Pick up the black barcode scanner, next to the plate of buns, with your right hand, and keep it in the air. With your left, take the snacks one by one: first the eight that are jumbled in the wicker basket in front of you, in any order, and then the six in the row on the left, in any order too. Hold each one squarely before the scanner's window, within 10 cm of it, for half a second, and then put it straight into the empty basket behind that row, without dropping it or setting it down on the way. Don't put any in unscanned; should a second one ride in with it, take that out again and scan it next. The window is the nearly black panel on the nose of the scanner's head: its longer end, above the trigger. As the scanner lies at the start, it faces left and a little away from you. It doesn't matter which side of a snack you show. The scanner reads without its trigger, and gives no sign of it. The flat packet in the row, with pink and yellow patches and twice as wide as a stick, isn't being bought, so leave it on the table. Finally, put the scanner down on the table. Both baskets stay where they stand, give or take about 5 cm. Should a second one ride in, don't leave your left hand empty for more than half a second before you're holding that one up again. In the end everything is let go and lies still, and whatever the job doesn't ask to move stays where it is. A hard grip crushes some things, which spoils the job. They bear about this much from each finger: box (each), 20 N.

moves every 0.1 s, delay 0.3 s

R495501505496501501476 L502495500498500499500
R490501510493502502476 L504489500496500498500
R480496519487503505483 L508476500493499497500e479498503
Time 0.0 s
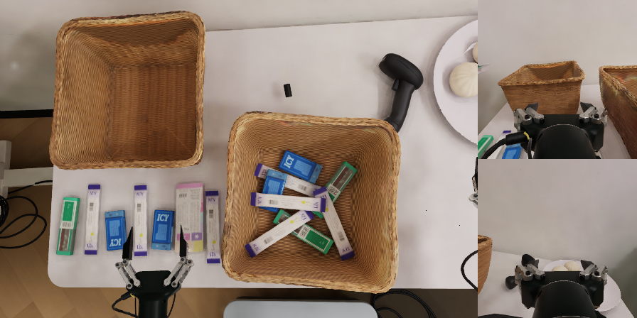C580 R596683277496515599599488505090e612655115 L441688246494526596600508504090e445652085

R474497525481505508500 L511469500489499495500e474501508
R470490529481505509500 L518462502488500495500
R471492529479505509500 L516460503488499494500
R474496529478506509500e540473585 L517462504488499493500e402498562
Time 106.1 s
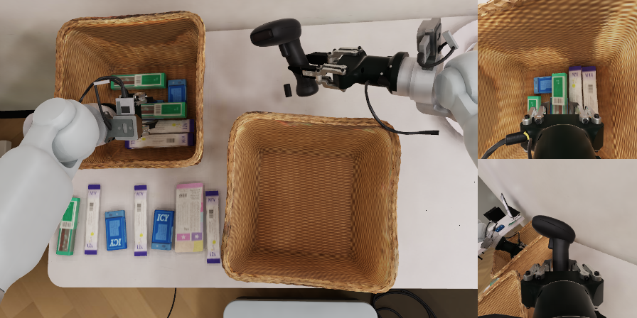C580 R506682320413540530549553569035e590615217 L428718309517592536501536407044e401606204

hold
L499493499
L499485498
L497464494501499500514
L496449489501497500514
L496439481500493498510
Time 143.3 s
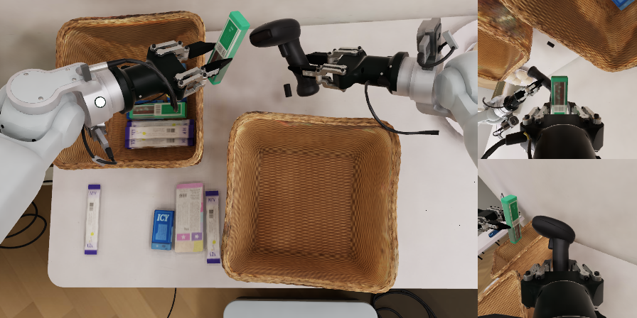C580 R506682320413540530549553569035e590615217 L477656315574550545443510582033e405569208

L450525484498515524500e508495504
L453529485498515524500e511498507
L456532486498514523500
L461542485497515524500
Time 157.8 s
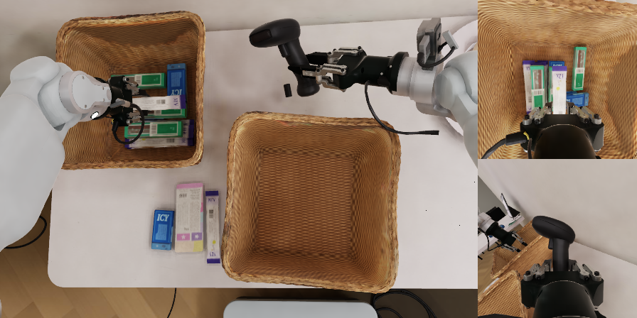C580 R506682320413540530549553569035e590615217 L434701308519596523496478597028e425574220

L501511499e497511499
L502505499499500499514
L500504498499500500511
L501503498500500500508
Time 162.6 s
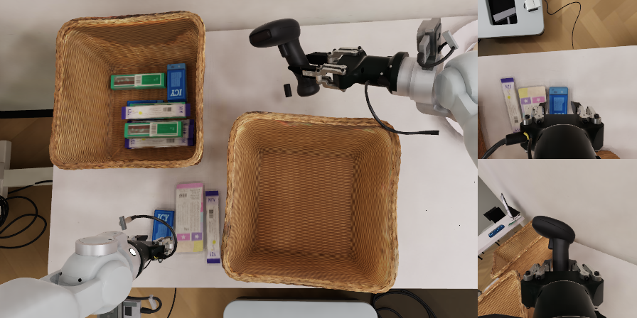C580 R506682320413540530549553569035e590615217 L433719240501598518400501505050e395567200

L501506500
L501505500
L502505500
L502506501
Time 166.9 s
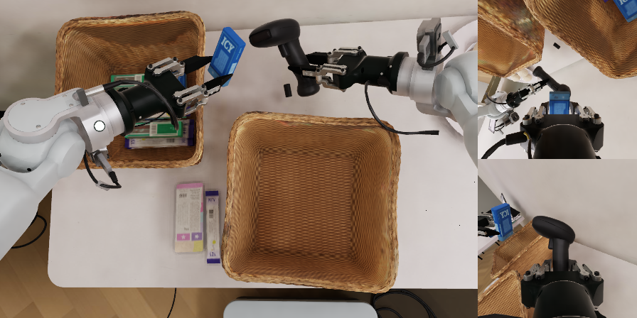C580 R506682320413540530549553569035e590615217 L479655312573546551437516576043e398570203

L501501502
hold
hold
hold
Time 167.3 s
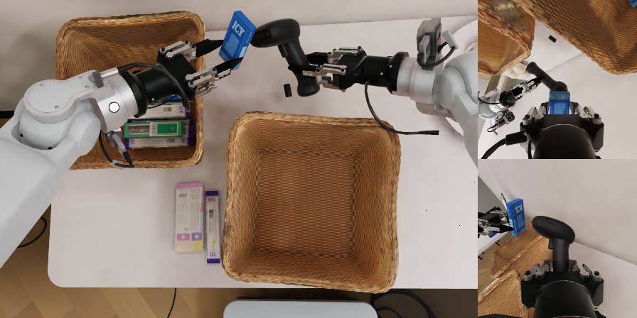C580 R506682320413540530549553569035e590615217 L482657318575543551438515577043e403575208

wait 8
L493500500499497499500
L487500499497494498500
L474504501494486495500
L466508502491480493500
L464514501489477491500
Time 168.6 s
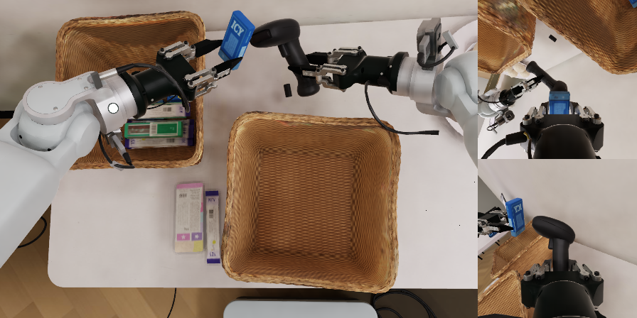C580 R506682320413540530549553569035e590615217 L481657318574542553437516576043e401575207

L468515503489475490500
L471517502488475490500
L473517501488476490500
L474516502488476491500e490512490
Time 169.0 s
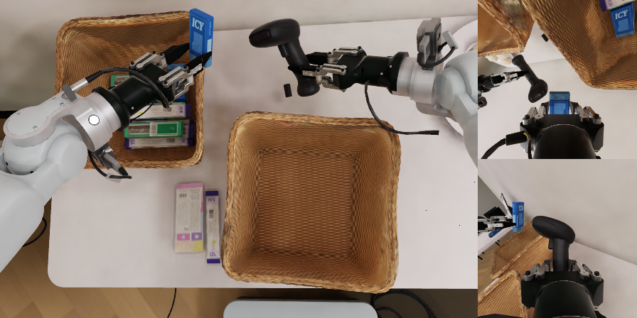C580 R506682320413540530549553569035e590615217 L466659321560542568420533550043e394576200

L475516502488475491500e493513493
L478516502488475490500
L478517502488475490500
L477518502489475490500
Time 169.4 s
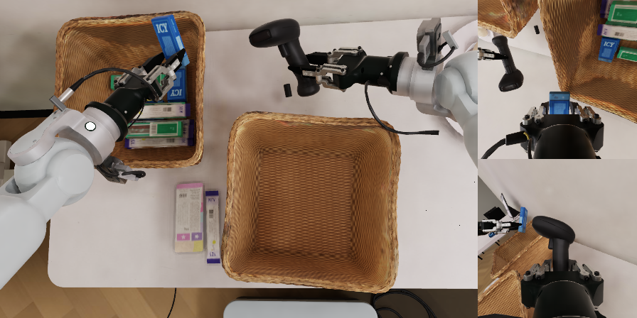C580 R506682320413540530549553569035e590615217 L452666323537548579414550510043e390580196

L480518502489476490500
L479521502488475491500
L478520504488475491500
L479523503489475491500e512518511
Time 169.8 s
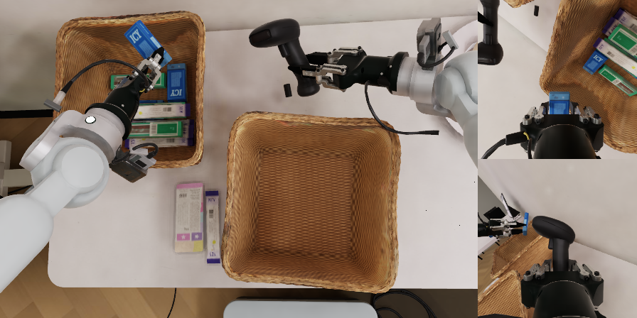C580 R506682320413540530549553569035e590615217 L441673324515558580427561470043e391584197

L477525504489475491500e513521512
L479531502488475490500
L477532503489474491500
L476538503489475492500
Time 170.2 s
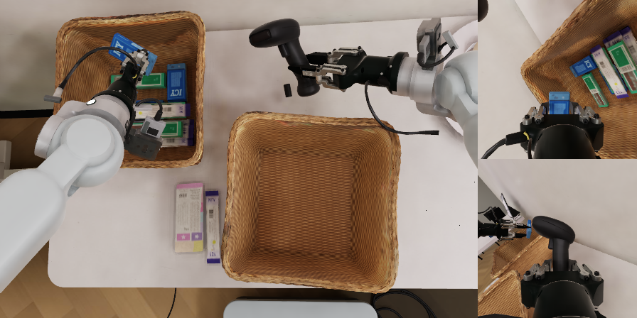C580 R506682320413540530549553569035e590615217 L431681325495570571453561436043e395589202

L476544502489477492500
L477546501492483494500
L479547501495489497500
L486540499497494499500
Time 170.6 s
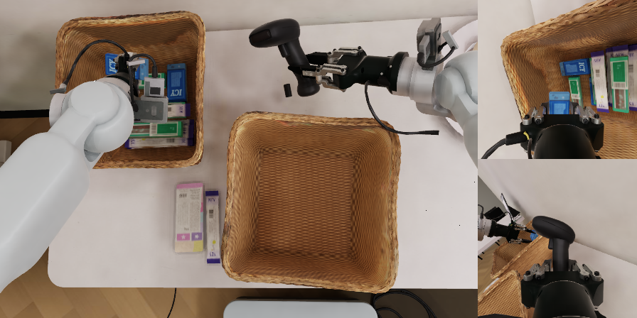C580 R506682320413540530549553569035e590615217 L424693325484581556484554418043e403596208

L493530498
L496518499
L498512498
L500506499500500500514e500507498
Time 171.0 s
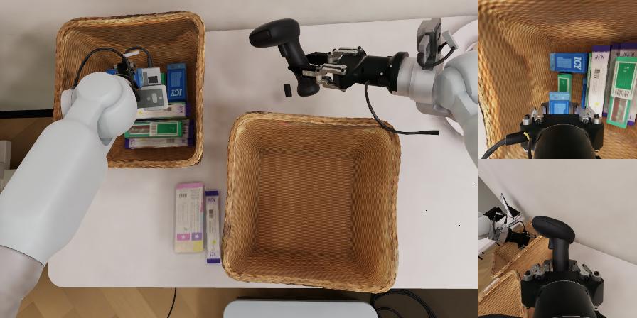C580 R506682320413540530549553569035e590615217 L417711326480586547502548412043e413606212

L501504498500500500512
L502504497499500499508
L500504497
L499504497
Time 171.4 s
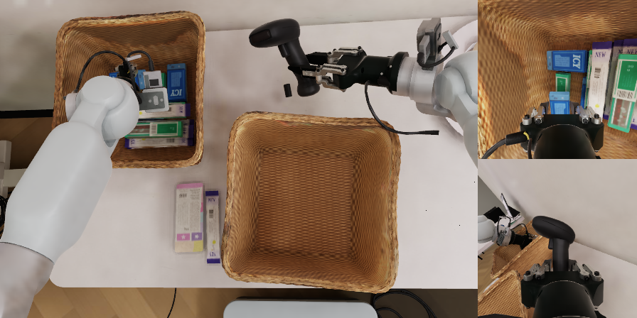C580 R506682320413540530549553569035e590615217 L417714326480586547502549413050e415609212

L499503497
L500503498
hold
hold
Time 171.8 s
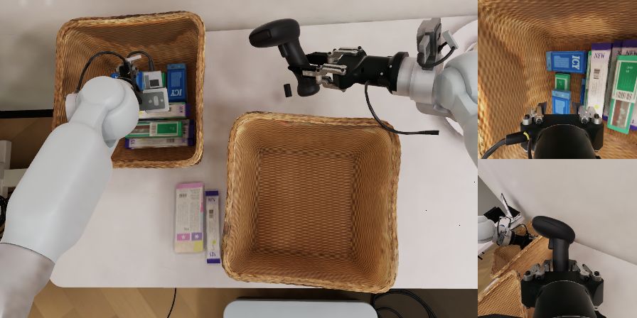C580 R506682320413540530549553569035e590615217 L417715326481586547503548412054e415610212

hold
hold
L501493499
L501486498
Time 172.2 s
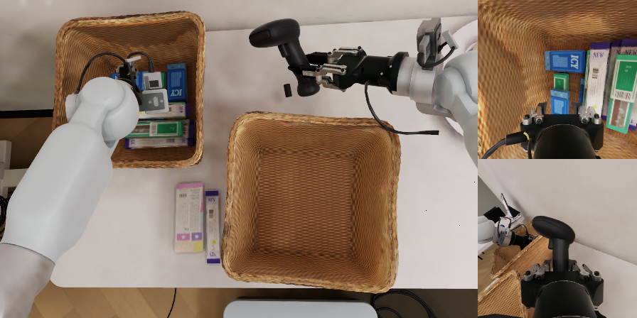C580 R506682320413540530549553569035e590615217 L416715326480586547503548412054e414609212

L503467493501500500495
L506454487501500501495
L514447479501501500493
L521446471501502499493
L522448464501502500493
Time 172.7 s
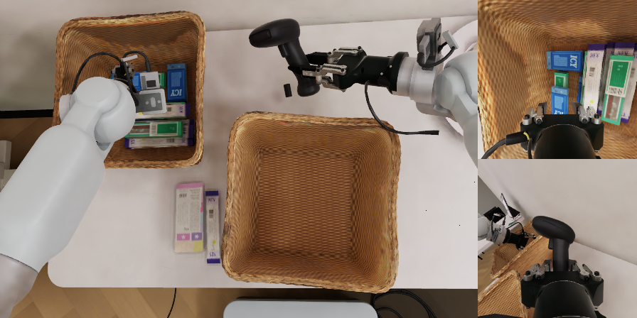C580 R506682320413540530549553569035e590615217 L417708322480587546504547412052e409605209

L524450461501502500493
L526457457499504498493
L517475474500502500494e490463491
L515477472
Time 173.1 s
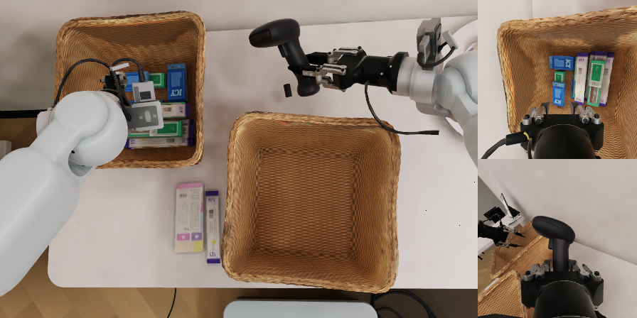C580 R506682320413540530549553569035e590615217 L422687309479586546504548412043e396591202

L512472458502499505500e542379507
L510466443502499505500e540391493
L510473433502496502500e534414484
L515482436501495499500
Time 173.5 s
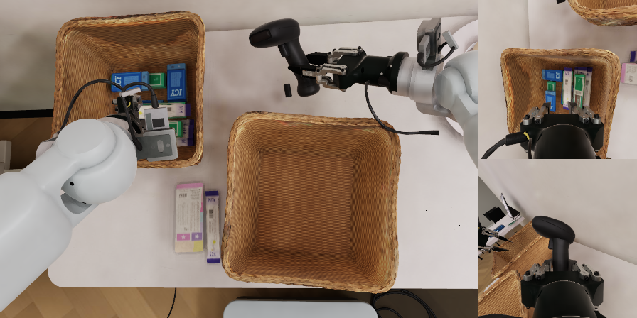C580 R506682320413540530549553569035e590615217 L434678297484587546504547412036e397569200

L521493438502491493500
L525496441504486489500e498483485
L524501441503482486500e487499487
L524503446504481485500
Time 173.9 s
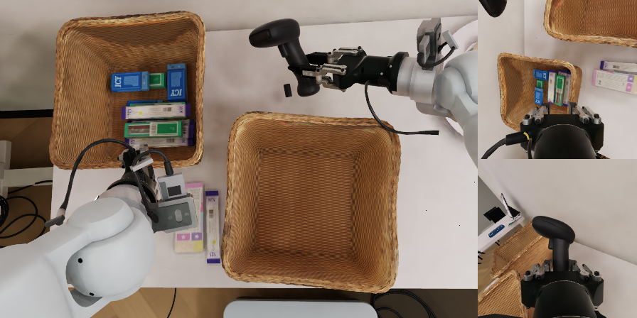C580 R506682320413540530549553569035e590615217 L440670275481587546510549413036e408540197

L523508450504480483500
L523512450504480483500e491516503
L520518454504480483500e496522512
L517523457504480484500
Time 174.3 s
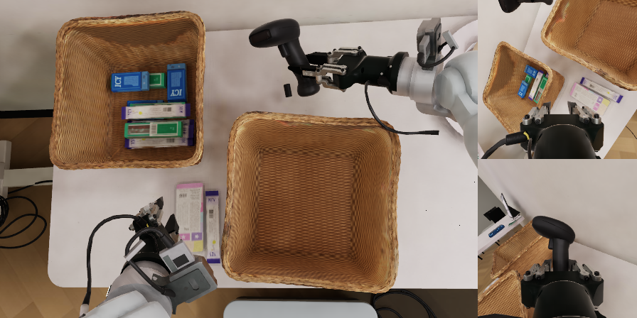C580 R506682320413540530549553569035e590615217 L450670250486586549547549426036e402540192

L513533462503479484500
L512540468502480483500
L506548477502479483500e491568516
L501553483503478484500e493572510
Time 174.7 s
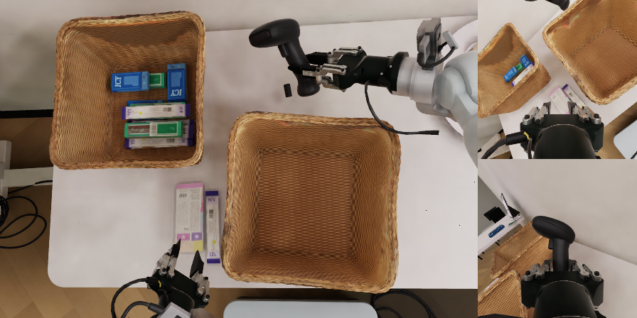C580 R506682320413540530549553569035e590615217 L459677234493584553578538450036e398553196

L498559490503478485500
L497561494502480486500
L497554500502484489500
L497546503502488491500e493551485
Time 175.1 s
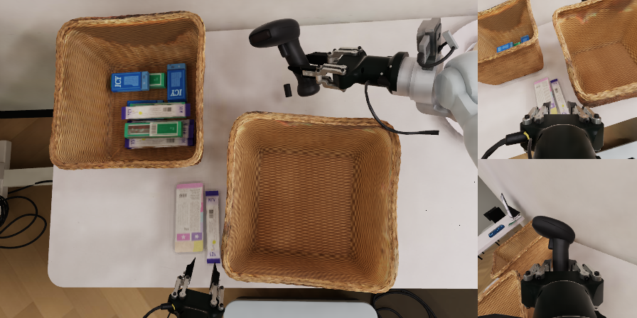C580 R506682320413540530549553569035e590615217 L463696227497582557596517480036e396578202

L498530504502492495500e489538481
L495519502500494498500
L499507503
L499502502e497503496
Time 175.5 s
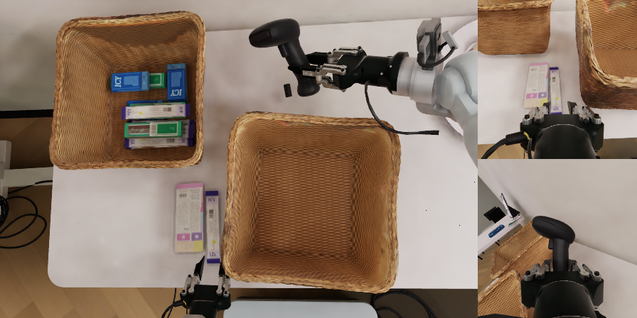C580 R506682320413540530549553569035e590615217 L463716227498580559600502501036e396599201

hold
hold
L498500501
L497500501
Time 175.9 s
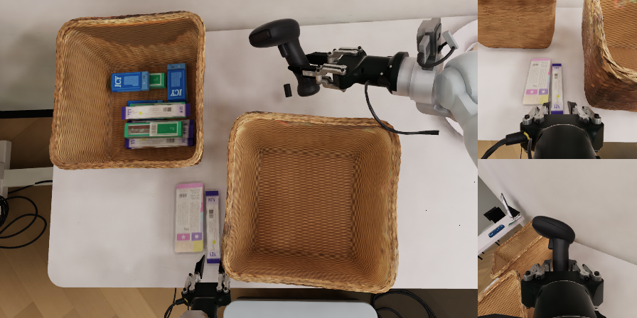C580 R506682320413540530549553569035e590615217 L463719227498580559600500504036e395604198

L498499500
hold
hold
hold
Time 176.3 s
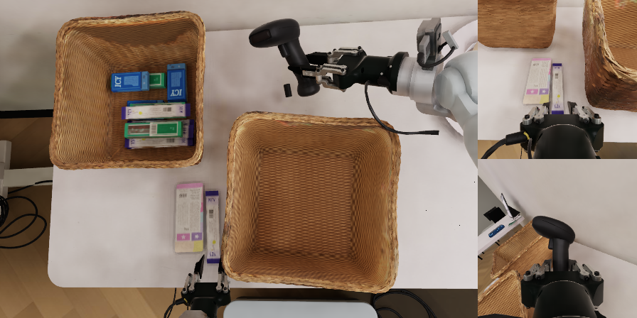C580 R506682320413540530549553569035e590615217 L463720227497580559600500504036e394604198

L500502503
L499504505
L500504505e494506492
L500504504e493507490
L499505504
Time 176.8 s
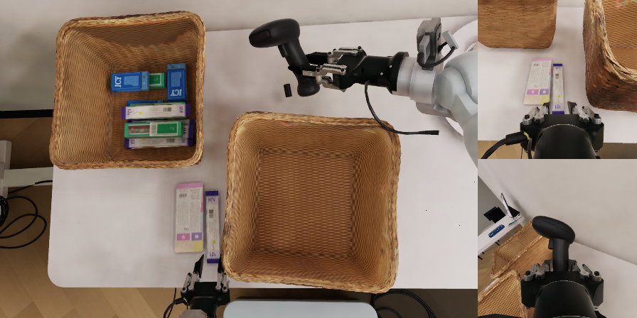C580 R506682320413540530549553569035e590615217 L462720228497580559600500504036e394604198

L500504505
L500504504
L501504505e497505494
L501504504500501500500e496505493
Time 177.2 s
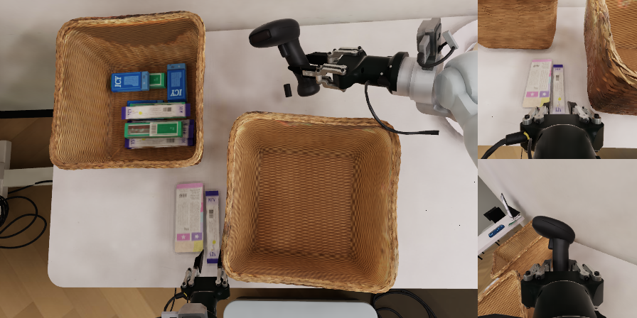C580 R506682320413540530549553569035e590615217 L462721230497580560600500504036e393606195

L500505504
L500505504
L501504504
L501505503
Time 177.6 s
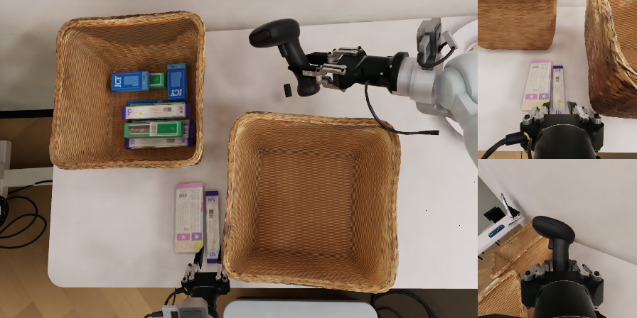C580 R506682320413540530549553569035e590615217 L462723232497580560600501504036e392607194

L502507502
L501506501
L502507500e498507495
L501508500e498508494
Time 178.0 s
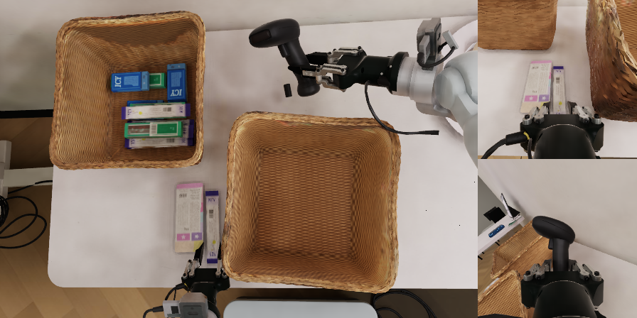C580 R506682320413540530549553569035e590615217 L462724234497580560600501504036e392608194

L500506499
L500502500500500499495
L501501500500500499495
L500501500500500500492
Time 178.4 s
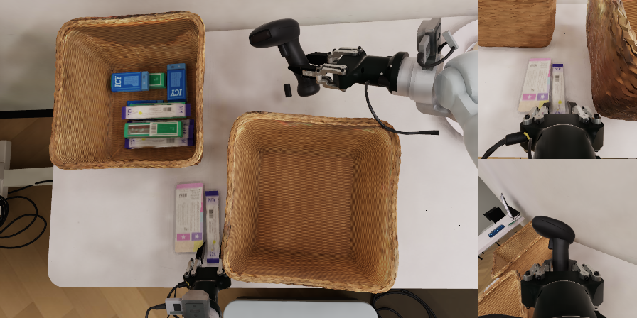C580 R506682320413540530549553569035e590615217 L462727234497580560600501504036e393611193

L500501500500500500492
L501501500500500500492
L501501499500500500492
L500501499500500500495
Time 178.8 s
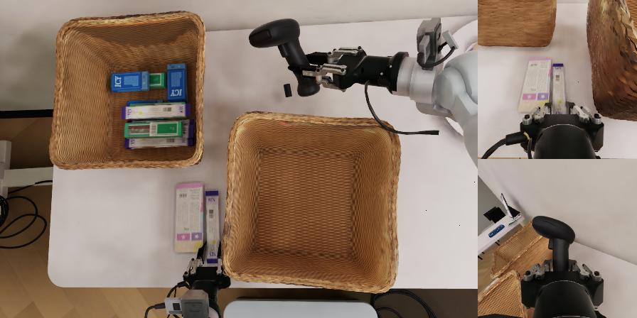C580 R506682320413540530549553569035e590615217 L462727234498580560600500504029e392611193

L500501499500500500495
L500501499500500500506
hold
L499496499
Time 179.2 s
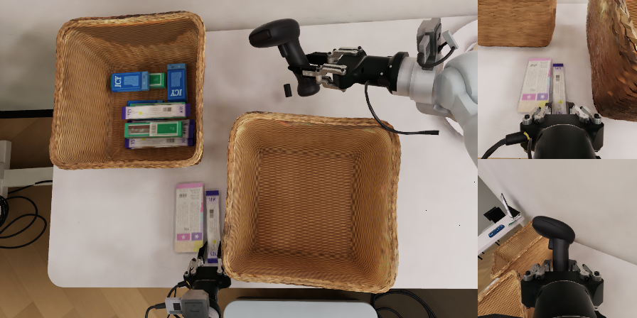C580 R506682320413540530549553569035e590615217 L462727234498580560600500504028e393611193

L499490498
L496473499
L495458500
L494444502503500496500
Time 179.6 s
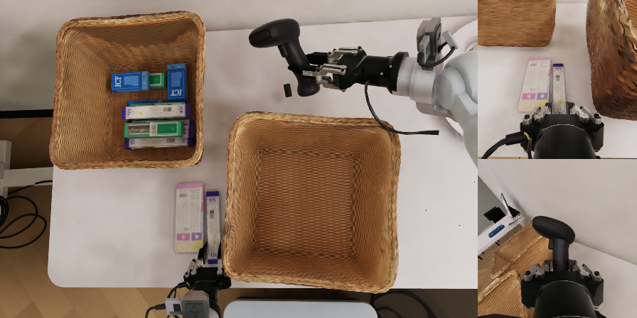C580 R506682320413540530549553569035e590615217 L462726233498580560600500504028e392610192

L495436503504500493500e465469455
L496433507506500490500e463471443
L500431511509500487500
L505434519511500485500
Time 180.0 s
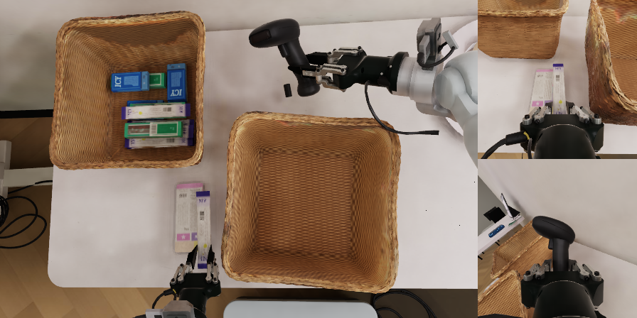C580 R506682320413540530549553569035e590615217 L459710233500580560600498504028e384600185

L511437526511500483500
L515446537512499483500
L517453547513499483500
L519466555512500483500e503508509
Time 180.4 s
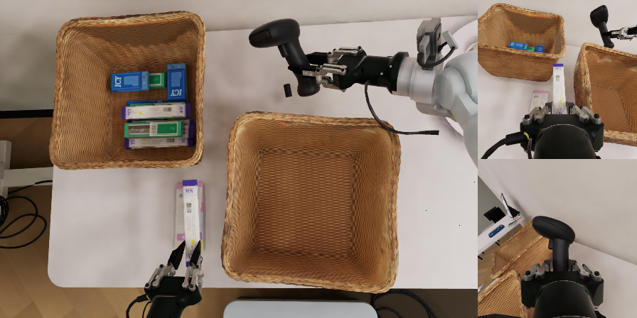C580 R506682320413540530549553569035e590615217 L460684238515571569598478502028e373590164

L518475561513499483500e506515521
L516484562512499483500
L515488562510499484500
L513488565510499486500
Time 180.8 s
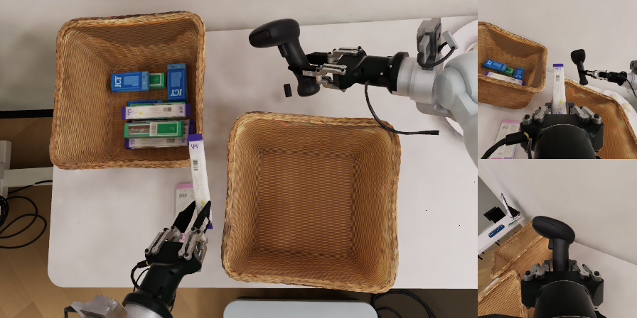C580 R506682320413540530549553569035e590615217 L469668257531552580588453496028e372590162

L514487565509499488500
L512489565507498491500e520529528
L513488564506499493500e522531526
L512494554503499496500
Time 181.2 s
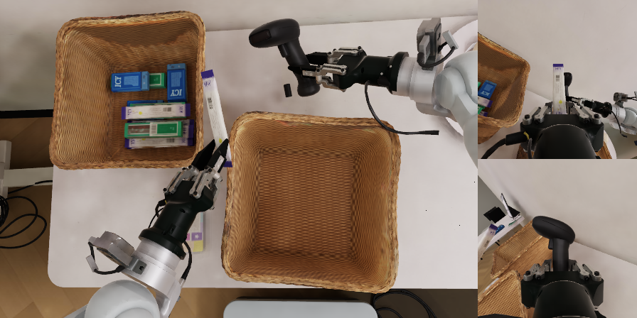C580 R506682320413540530549553569035e590615217 L477662282541532586575435489028e378598175

L511497547
L510499530
L506497518
L502498508e504506502
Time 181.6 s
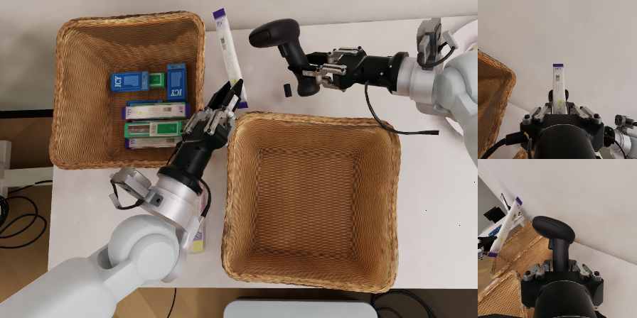C580 R506682320413540530549553569035e590615217 L484660305542524587569429486028e386607187

L501496503e501505499
L499498501
hold
L500497501
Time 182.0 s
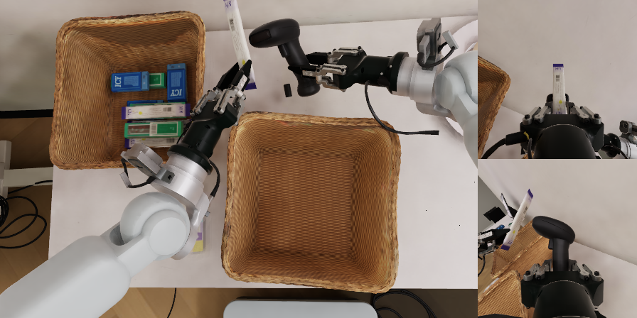C580 R506682320413540530549553569035e590615217 L487660311542523588570430485028e391609191

L500497501
L500498501
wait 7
L494499498499497500500
L488500495497495500500
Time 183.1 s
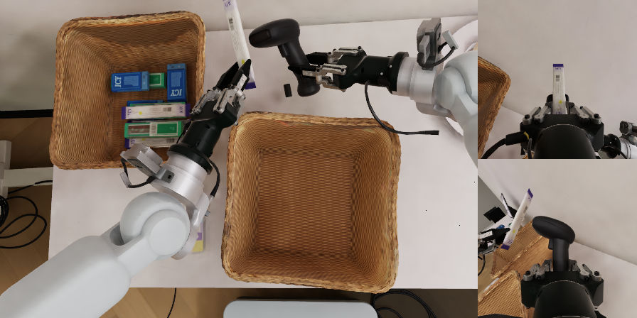C580 R506682320413540530549553569035e590615217 L486660312542523588569430485028e390610191

L476504491491489501500
L466508489487484502500
L468508488485482502500
L467512488483479502500e503502503
L471511490484479502500e509506509
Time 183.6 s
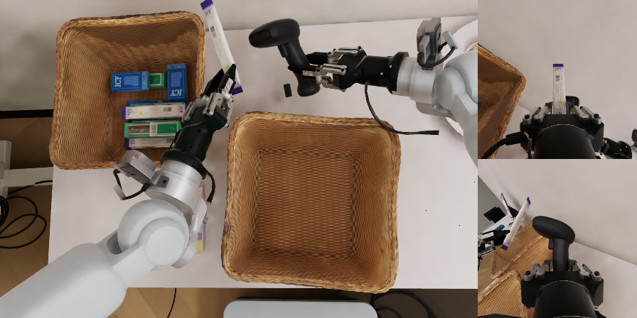C580 R506682320413540530549553569035e590615217 L478663310530533590572430502028e389608190

L475513490484479502500
L474515491483479502500
L474511494483479502500
L472513495483478503500e524505522
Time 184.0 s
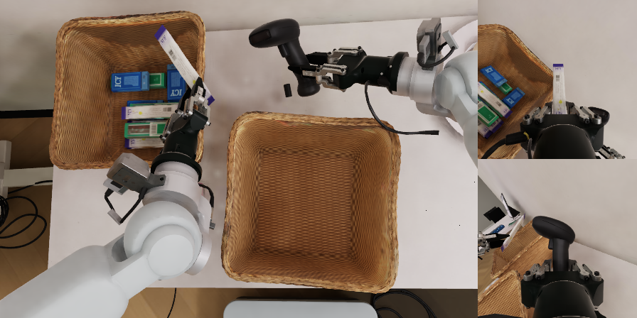C580 R506682320413540530549553569035e590615217 L463668305500555583568439541028e391608192

L473514496484478503500e527507523
L473520494483478502500
L471521493482477503500
L470522495483477504500
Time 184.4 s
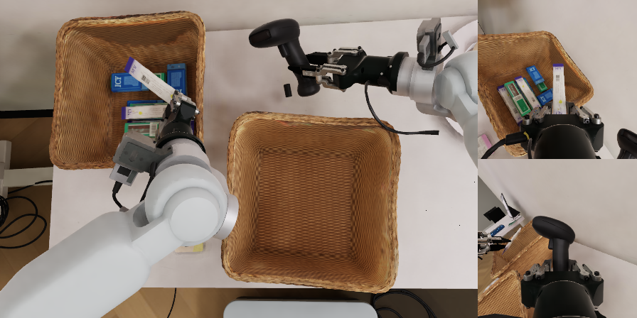C580 R506682320413540530549553569035e590615217 L452675301474574562551456574028e400607202

L469527494483477504500
L466533493484478504500
L463533496486479505500
L470539494489485504500
